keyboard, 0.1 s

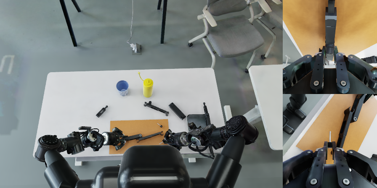R 130 1178 225, -52 85 10, -54 -42 73, 12. L -103 1236 251, 66 74 15, -22 1 97, 20. Camera 1272, -1 91 41, 100 1 0

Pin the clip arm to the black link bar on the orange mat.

R> a7 r7 w7 i8 q7 l3 x12 L> d1 r1 x13
